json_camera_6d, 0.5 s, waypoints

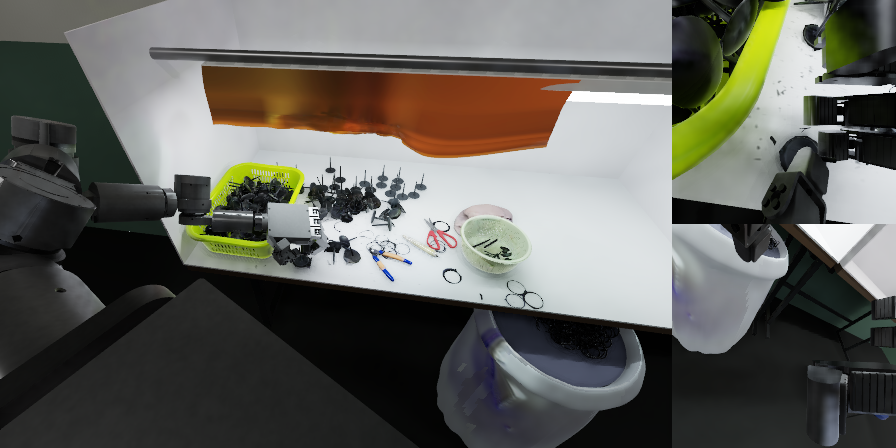R 619 473 462, 29 2 96, -90 -34 28, 124, tips -61 -28 152, -103 -169 146, -78 -189 142, -6 -90 64. L -90 78 867, -13 70 70, 81 -33 49, 0, tips -57 99 108, -54 106 106, -24 107 100, -11 105 32. Base. Head 37 43. Camera 680, -1 -73 -68
{"right": {"position": [0.619, 0.473, 0.462], "rotation": [-0.330, 0.941, 0.077, -0.900, -0.338, 0.276], "gripper": 0.124, "thumb": [-0.061, -0.028, 0.152], "index": [-0.103, -0.169, 0.146], "middle": [-0.078, -0.189, 0.142], "ring": [-0.006, -0.090, 0.064]}, "left": {"position": [-0.090, 0.078, 0.867], "rotation": [-0.575, -0.630, 0.522, 0.808, -0.334, 0.486], "gripper": 0.000, "thumb": [-0.057, 0.099, 0.108], "index": [-0.054, 0.106, 0.106], "middle": [-0.024, 0.107, 0.100], "ring": [-0.011, 0.105, 0.032]}, "base": [0.000, 0.000, 0.000], "head": [0.644, 0.750]}

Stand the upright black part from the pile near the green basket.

{"right": {"position": [0.619, 0.473, 0.462], "rotation": [-0.330, 0.941, 0.078, -0.900, -0.338, 0.275], "gripper": 0.124, "thumb": [-0.060, -0.028, 0.152], "index": [-0.103, -0.169, 0.146], "middle": [-0.079, -0.190, 0.142], "ring": [-0.006, -0.090, 0.064]}, "left": {"position": [-0.089, 0.080, 0.865], "rotation": [-0.575, -0.627, 0.525, 0.808, -0.335, 0.484], "gripper": 0.028, "thumb": [-0.057, 0.091, 0.120], "index": [-0.058, 0.118, 0.116], "middle": [-0.035, 0.143, 0.124], "ring": [-0.011, 0.105, 0.032]}, "base": [0.000, 0.000, 0.000], "head": [0.641, 0.751]}
